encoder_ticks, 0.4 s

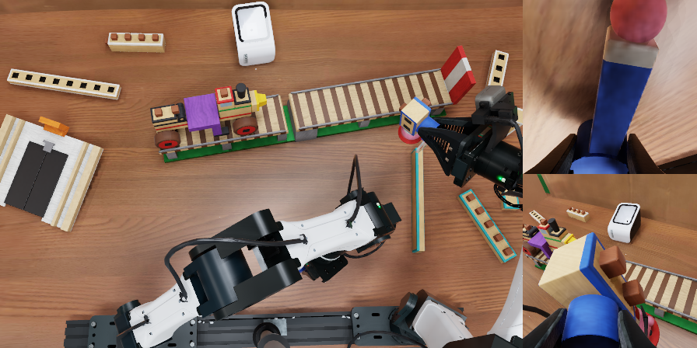R joints -31 69 61 -55 -65 -43, 292 -244 290, 66 66 -37, 60 -75 -26, 29. L joints -66 130 92 -76 2 -13, 122 -56 27, -18 34 -92, -82 -57 -5, 29. Camera 22 33 910, 31 -2 -95, -3 -100 1
1697,2832,2742,1423,1305,1558,29,1292,3526,3096,1184,2065,1898,29

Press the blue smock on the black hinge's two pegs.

1697,2832,2742,1423,1305,1558,0,1398,3376,3027,1197,2189,2078,0
